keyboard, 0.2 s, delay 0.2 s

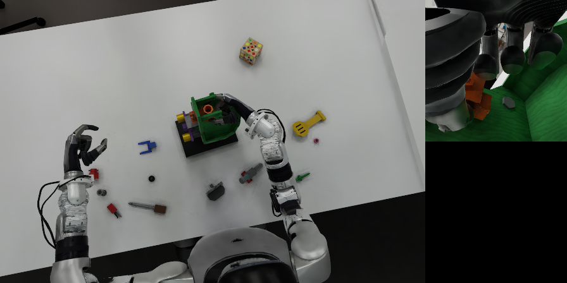R -10 690 246, -92 29 -28, 29 0 -96, 31, tips -9 -78 133, -10 -122 133, 2 -77 89, 16 -82 84, 33 -86 75. L -279 659 178, 65 42 63, -63 -17 76, 28, tips -6 76 134, -7 117 133, 3 80 84, 18 83 80, 32 84 73. Camera 864, 0 97 24, 100 0 0

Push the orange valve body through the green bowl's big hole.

R> a2 s1 x15 L> z3
